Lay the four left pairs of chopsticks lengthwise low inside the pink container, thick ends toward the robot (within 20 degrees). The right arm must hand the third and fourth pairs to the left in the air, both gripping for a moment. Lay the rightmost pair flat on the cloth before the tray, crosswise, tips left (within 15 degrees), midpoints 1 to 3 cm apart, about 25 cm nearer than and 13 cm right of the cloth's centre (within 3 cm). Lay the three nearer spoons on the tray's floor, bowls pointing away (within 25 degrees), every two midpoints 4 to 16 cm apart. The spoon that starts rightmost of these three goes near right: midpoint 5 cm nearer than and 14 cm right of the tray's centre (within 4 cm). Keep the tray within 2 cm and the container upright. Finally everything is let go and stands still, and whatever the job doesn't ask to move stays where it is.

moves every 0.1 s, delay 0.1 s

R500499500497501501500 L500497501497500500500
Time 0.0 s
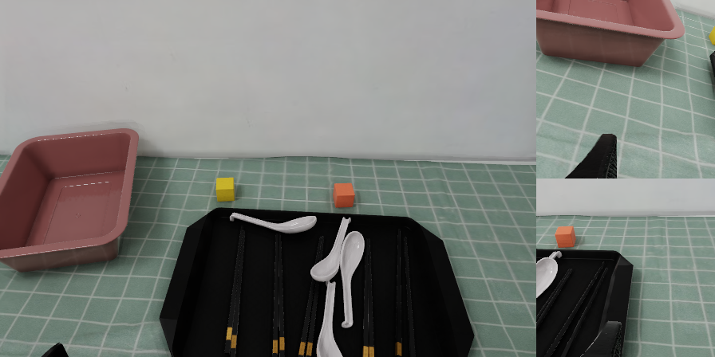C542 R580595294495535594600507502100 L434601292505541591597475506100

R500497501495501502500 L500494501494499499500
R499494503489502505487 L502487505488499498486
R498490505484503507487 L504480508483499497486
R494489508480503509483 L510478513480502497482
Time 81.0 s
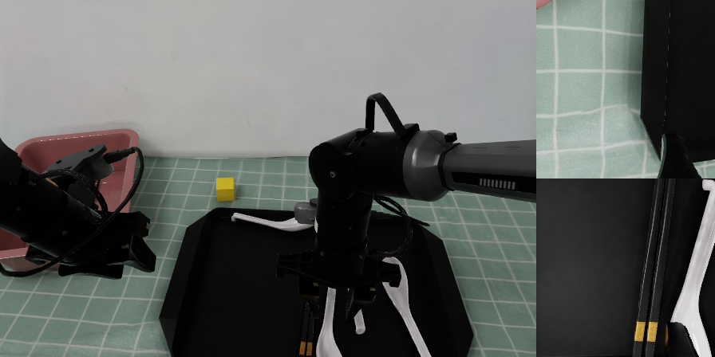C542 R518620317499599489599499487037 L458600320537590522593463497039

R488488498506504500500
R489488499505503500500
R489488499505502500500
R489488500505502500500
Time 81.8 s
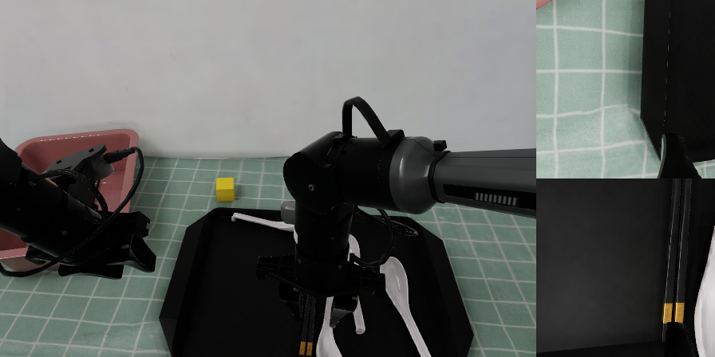C542 R513617314501600495598498480037 L458600320537590522593463497039

R494490502504501501500
R495491503503500501500
R496491503503500501500
R496491503503500501500
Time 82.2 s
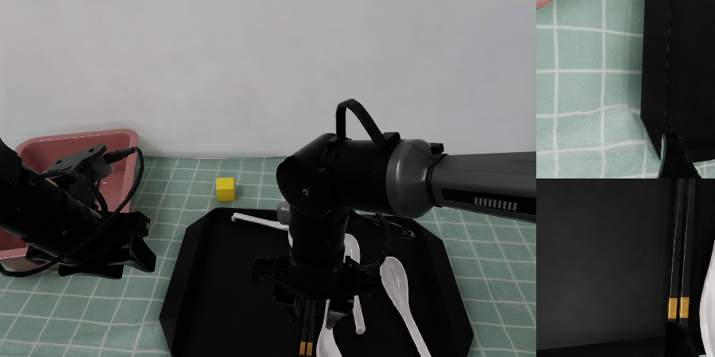C542 R512617314501600497598498479037 L458600320537590522593463497039

R496492502
R497493502
R498496501
R499498500
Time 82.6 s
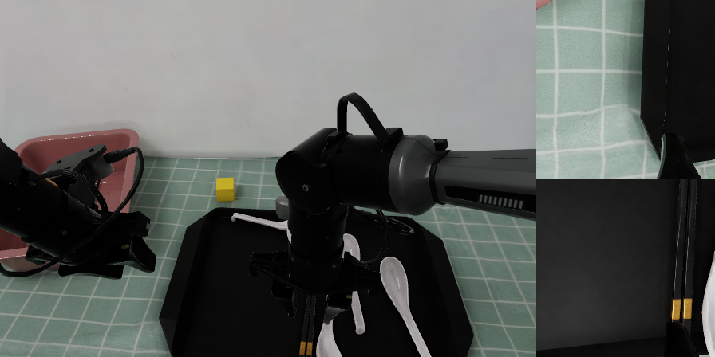C542 R511615315500600499598500479037 L458600320537590522593463497039

hold
hold
hold
R501505506500499500489
R502510512500499500489
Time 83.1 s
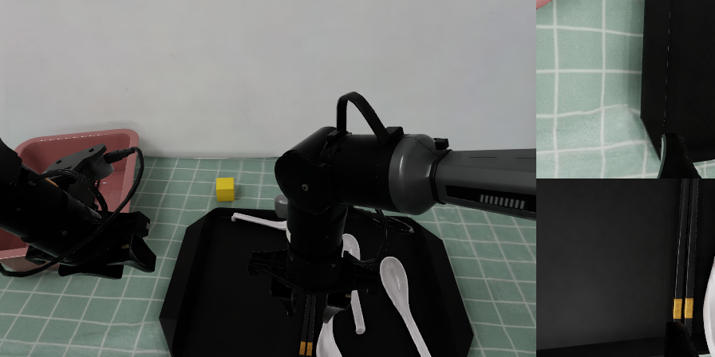C542 R511615315500600500598500479034 L458600320537590522593463497039

R503520521500498500494
R506530529
R507531530499498499500
R507534528
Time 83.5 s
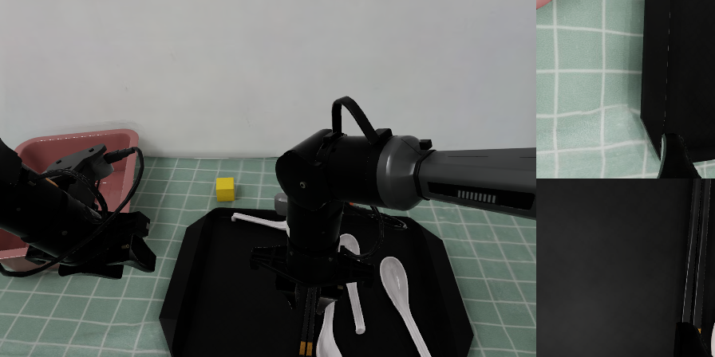C542 R511620321500600500598500480026 L458600320537590522593463497039

R506537526500497500500
R504529518
R503524511
R502521506
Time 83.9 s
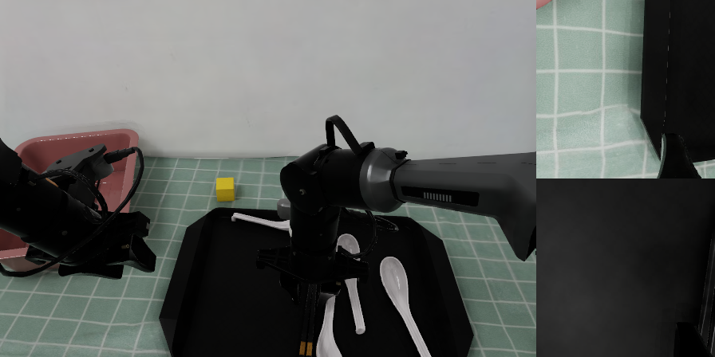C542 R512629327500600499598500482026 L458600320537590522593463497039

R502518504
R503515503
R504511501
R504510500
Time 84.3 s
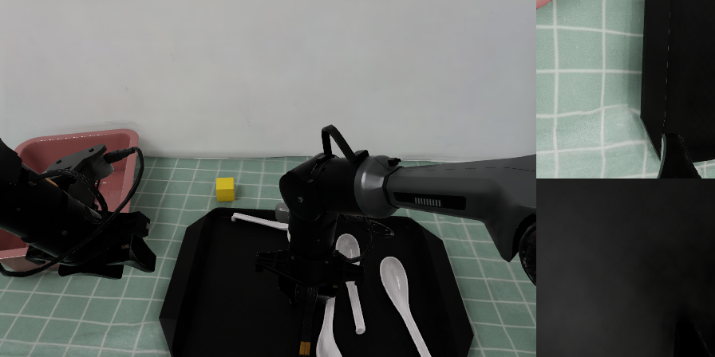C542 R512632329499600501598501482026 L458600320537590522593463497039

R505509499
R505508499
R505508499
R505508499
R504507499498500499474
R504507499498500499474
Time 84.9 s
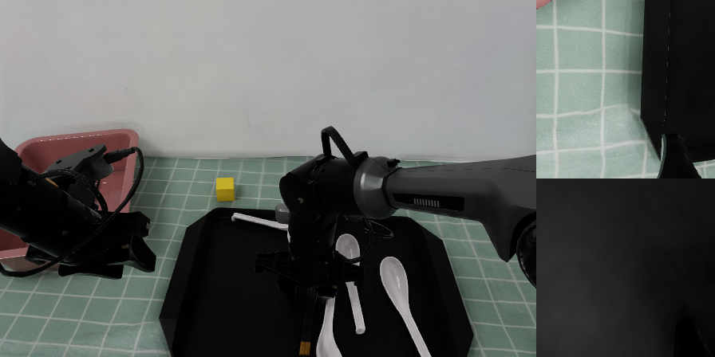C542 R512633329499600501598501483019 L458600320537590522593463497039

R502506498499500499488
R501506498499500499491
R501506498499500499491
R501505498499500499491
R501499498
R501492498
R501480498
R501469498
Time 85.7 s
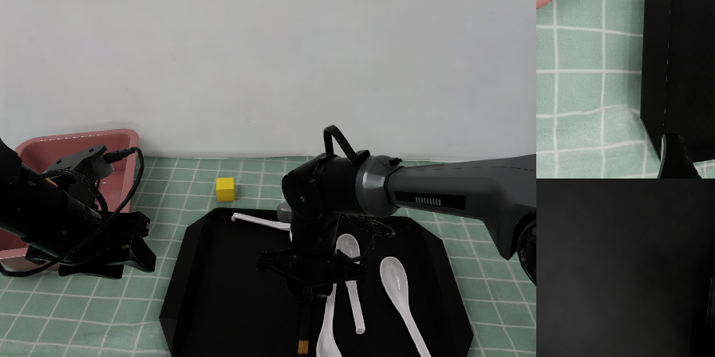C542 R513633329500600500598500483010 L458600320537590522593463497039

R500465499
R499462501
R498469502
R498476502
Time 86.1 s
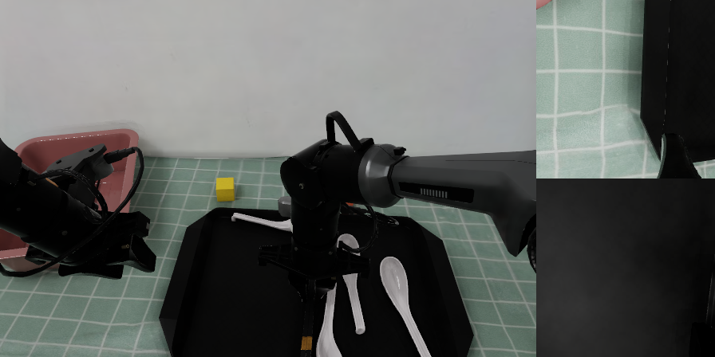C542 R513628328501600498598498483010 L458600320537590522593463497039

R498481502
R497482502
R497482502
R497482502
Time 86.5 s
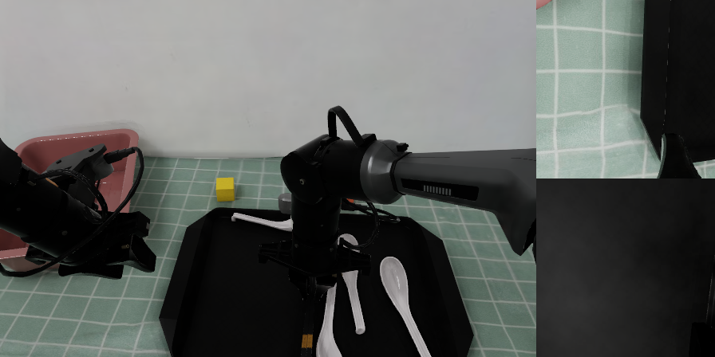C542 R513626328501600498598498483010 L458600320537590522593463497039

R498486502
R499491501
R499496500
hold
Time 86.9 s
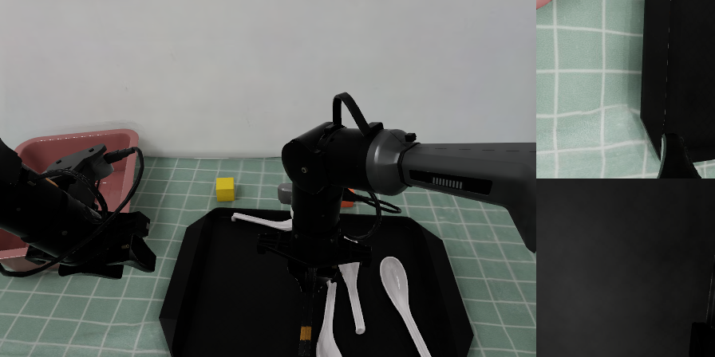C542 R513623329500600500598500483010 L458600320537590522593463497039

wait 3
R497498500500500503491 L507500500499501497500
R494496501501499506491 L514499499498501494500
R489491502501498512491 L528498497497502488500
R485489502501498517491 L539499495495503484500
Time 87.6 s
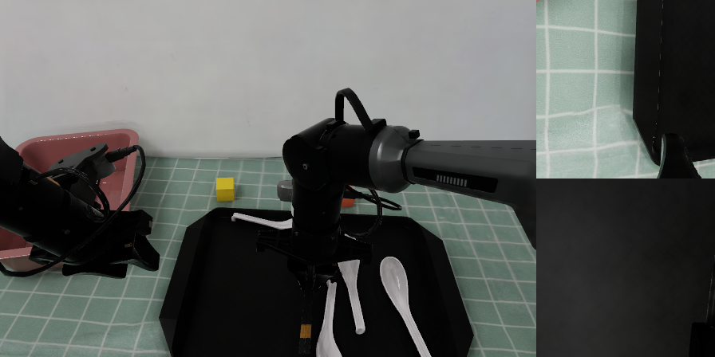C542 R512621329498600500599502484010 L460599320540589522591459497039

R487492503501498515491 L534501495495503486500
R486491504502498516491 L536502494494503485500
R484489504502498518491 L540501493494504484500
R485490504502498517491 L538501493494504485500
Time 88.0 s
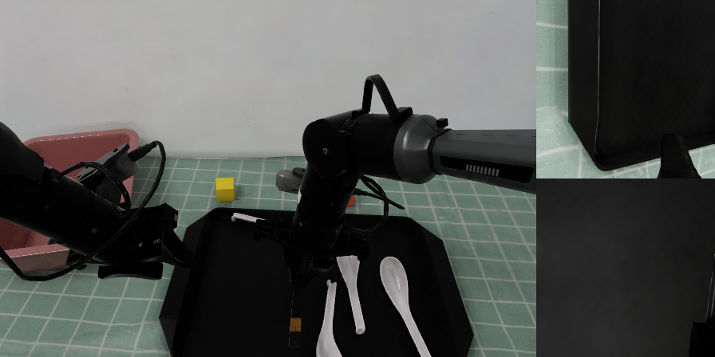C542 R508617329481598500597519487010 L471598319555582518583445497039

R482487505502498520491 L536501494495504485500
R481485505503498522491 L534501494495503485500
R486489505502499517491 L525502496496502489500
R485488506503499517491 L514502497497501494500
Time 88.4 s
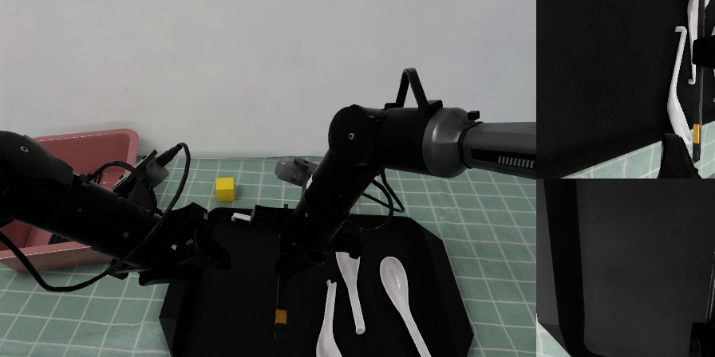C542 R502613330461592500592539491010 L483598317568572513573432497039

R485488506502499517491 L506502499498501497500
R487489506503499516491 L503503499
R488489506502499515491 L502503500
R490491506502500513491 L501503500
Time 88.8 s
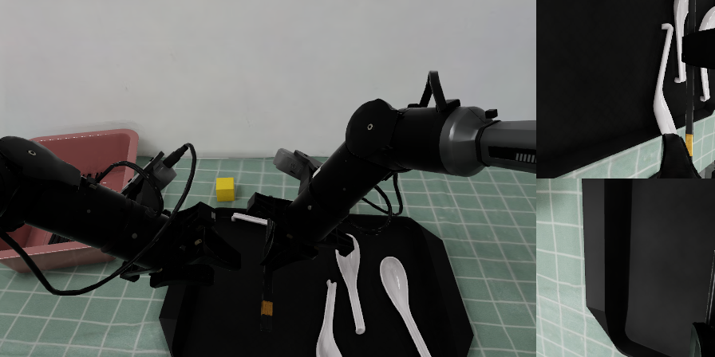C542 R498609330445584500584554494010 L485598317570570512571430498039

R492492505502501511491 L501503500
R493494505502501510491 L501502500
R494494505502501509491
R495494506501501508491
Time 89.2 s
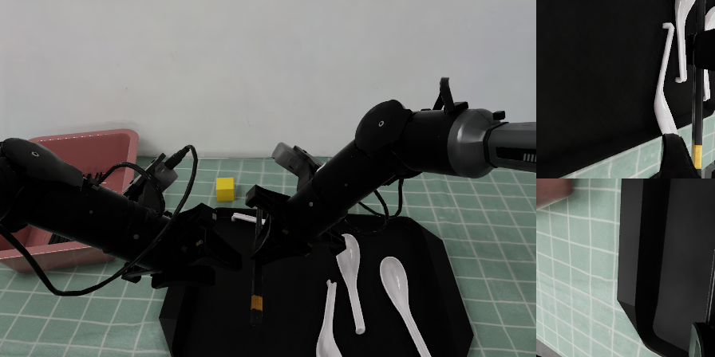C542 R494606330436577500577564497010 L485598317570570512571429498039

R495495506501501508491
R497497506501502506491
R499500504500502504491
R500502503
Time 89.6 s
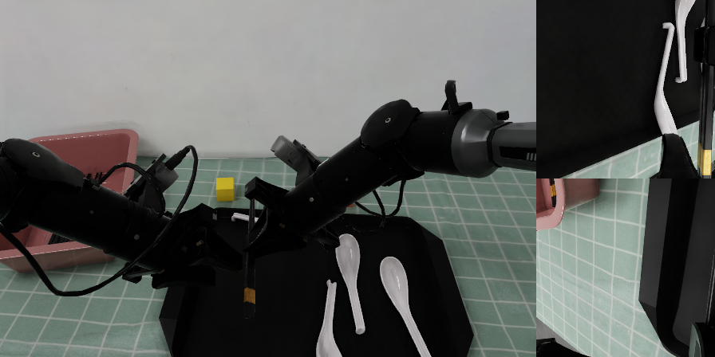C542 R492603331430571500571570499010 L485599317570570512571429498039

R501503503
R502504503
R502503503
R502503503
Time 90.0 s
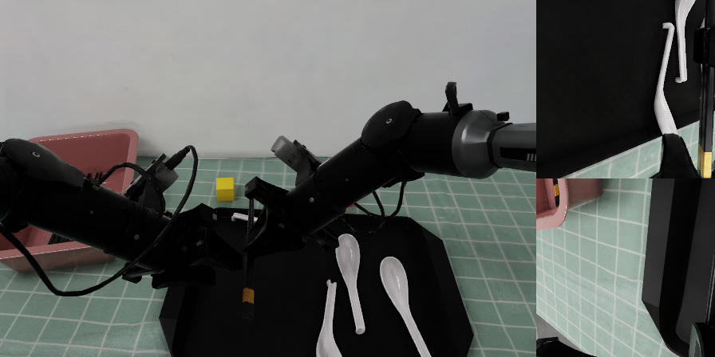C542 R492603331429571500571571498010 L485599317570570512571429498039

R501502503
R501502502
hold
hold
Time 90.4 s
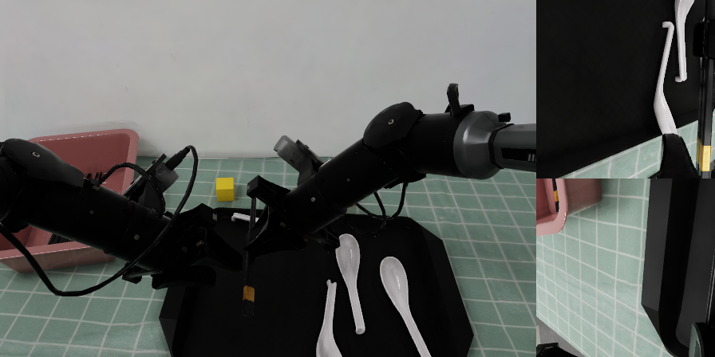C542 R493604332429570501570571497010 L485598317571570511571429498039

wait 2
L503503501
L507505501
L512508502500500500493
L514510503501500501493
L514510504
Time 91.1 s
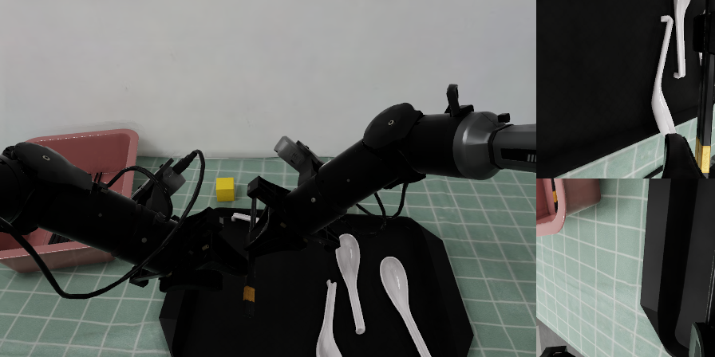C542 R493604332429571501570571497010 L488600317571569509570428498035

L511509505
L509507505
L508506504
L508506503
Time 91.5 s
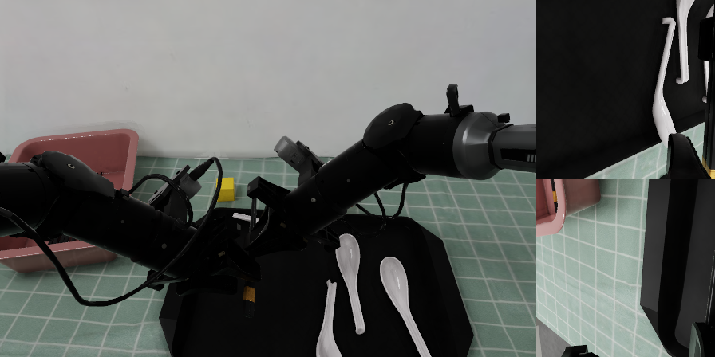C542 R493604332429571501570571497010 L491603317571570509570429498033

L508506503
L507506504
L504504503
L502503503
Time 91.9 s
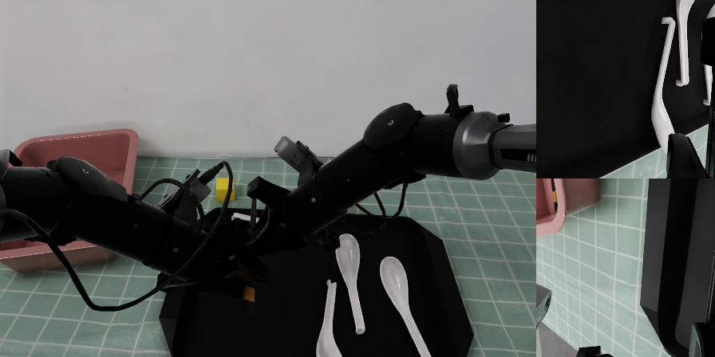C542 R493604332429571501570571497010 L494605318571570509570429498033

L501501503502499500468
L500501503502499501468
L500501502501499501483
hold
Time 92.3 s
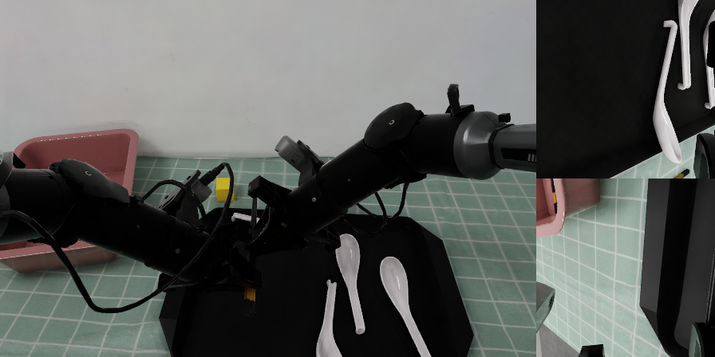C542 R493604332429571502570571497010 L494605318571570510570429499005

hold
hold
R498500499
R498500499
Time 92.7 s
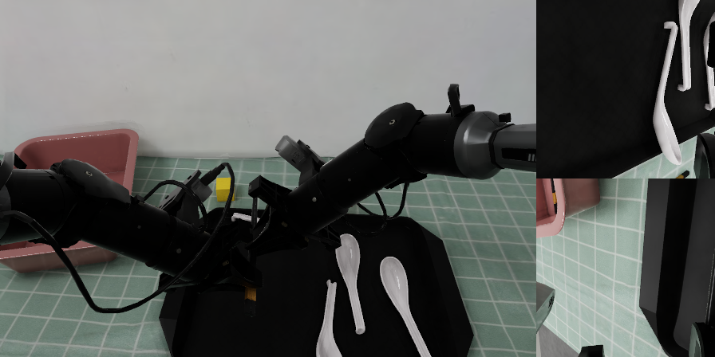C542 R493604332429571502570571497010 L494605318570570511571429499005

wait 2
R500500500500500500517
R500499500500500500517
R500500500500500500512
L499500502
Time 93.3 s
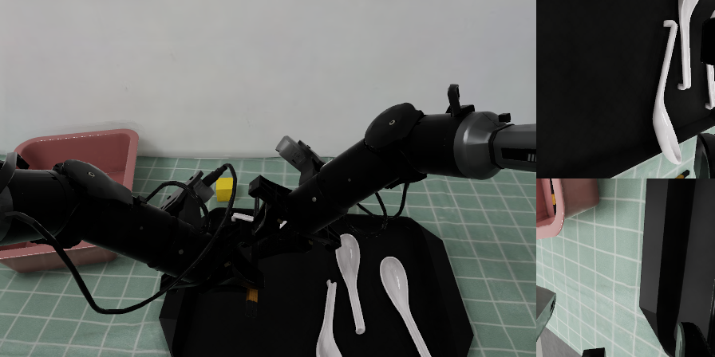C542 R493604332429571502570571496025 L495605318570570510571429499005

L499499502
L499499502
R505494499 L499500501
R511490499
R521488497499500495500 L492500505501499501497
R530488496498501491500 L485500509501499502497
R530497494496502486508 L474501515500498505497
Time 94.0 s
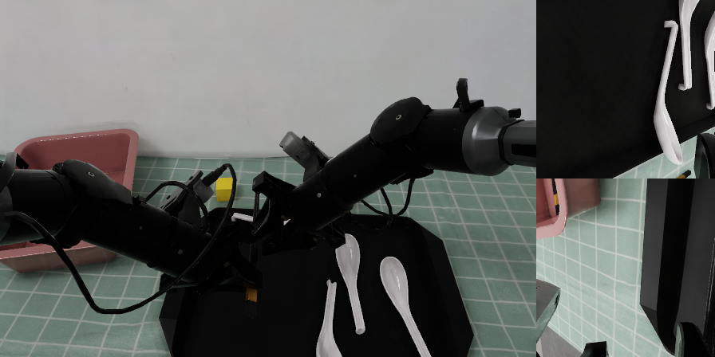C542 R496602332430572502572570496025 L494605319570571511571430498005

R527505494495503484508 L466500518500499506497
R521508495495503485500 L465501516498499506497
R518508495496503485506 L464503515497499506497
R517508495496502485506 L464505516496499507497
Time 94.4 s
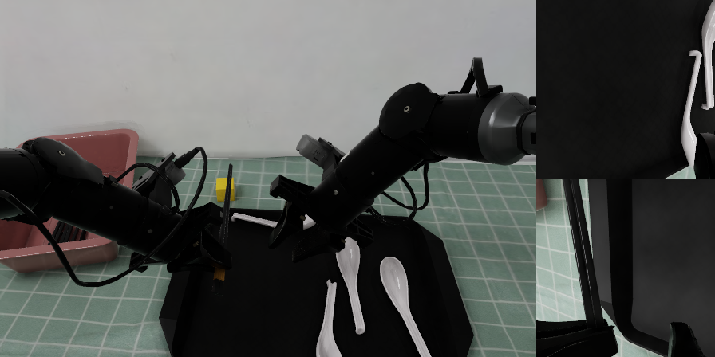C542 R504604331443582500582556489034 L483604326565575515576435497005

R517510495496502484500 L462506517496498507497
R513508496497502488500 L473506511496499505497
R514510496496502488505 L472506510496499505497
R515512496495502487505 L469506512496499505497
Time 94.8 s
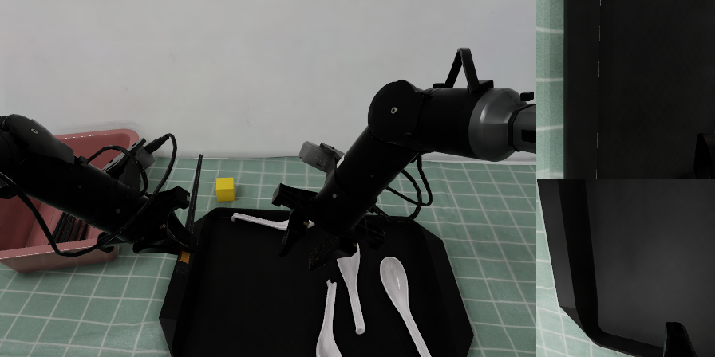C542 R508607330456590498589543485039 L471605332559579516581441498005

R516513495495503485500 L464506515497498506497
R514510496496502487500 L472506511497498505497
R514510496496502487505 L472506512497498505497
R515511497496502487505 L469506514496498505497
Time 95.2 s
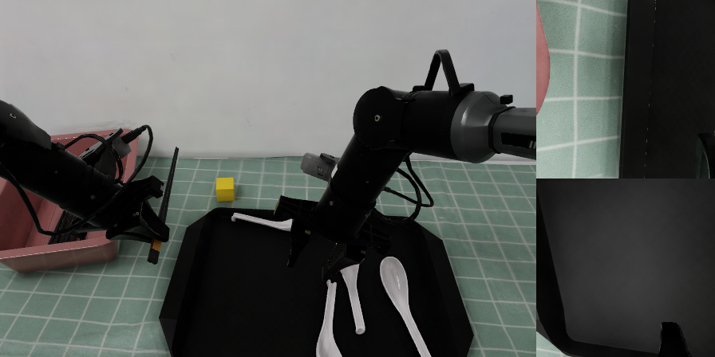C542 R512611328468595494593530481043 L461605337553583517584446500005

R517512496496503485500 L464506516496498506497
R514509497497502488500 L472506511496498505497
R512507497497502490500 L472506511496498505497
R510506498498501491500 L469506513496498505497
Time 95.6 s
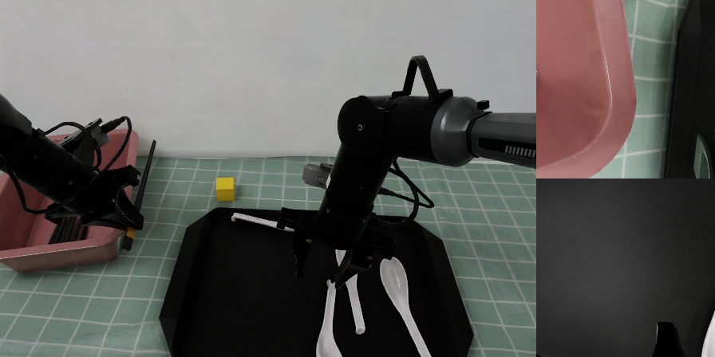C542 R515614327480598491596517478046 L450606343547587518588452501005

R511506498498501491500 L464506516497498506497
R509504498498501493500 L471506511497498504497
R507502499499501495500 L471507511497498505497
R505500500499501497500 L469508513496498505497
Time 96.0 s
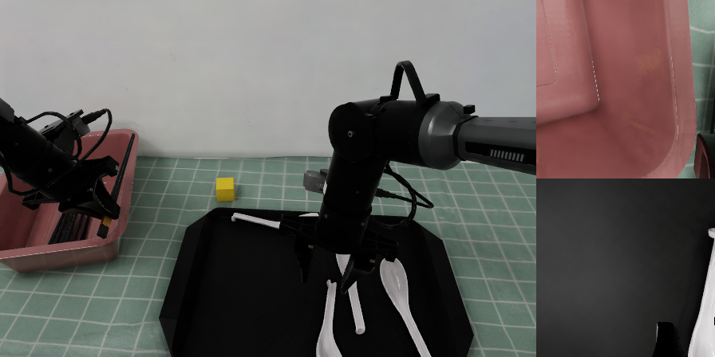C542 R517616326487599489597510477046 L440606349541589519591458502005

R504499501 L464508516496497506497
R504499500 L474507509496497504497
R504500500 L477517507496497505497
R503500500 L477526508496497506497
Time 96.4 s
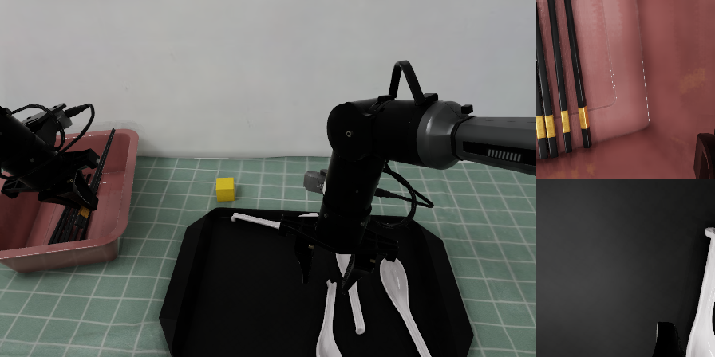C542 R517616326488599489597509476046 L430607354534592519593464504005

R502500501 L478528509497497506497
L482533508497497506497
L486535507498497505497
L490534506499497505497
